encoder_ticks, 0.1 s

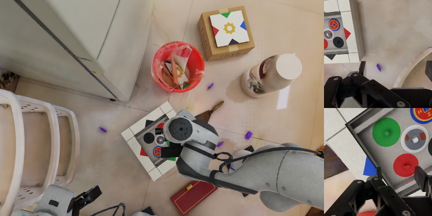R joints 34 -8 4 -149 2 141 64, 341 -40 147, 0 1 -100, 45 89 1, 53. L joints -6 -47 10 -140 -1 93 2, 305 315 401, 0 -14 -99, 0 99 -14, 88. Camera 373 42 1100, 8 -11 -99, -49 -87 5
2438,1957,2092,354,2066,3649,2780,53,1985,1519,2158,453,2036,3111,2075,88

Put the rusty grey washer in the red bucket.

2473,1974,2107,392,2063,3627,2604,53,1985,1519,2158,453,2036,3111,2075,88
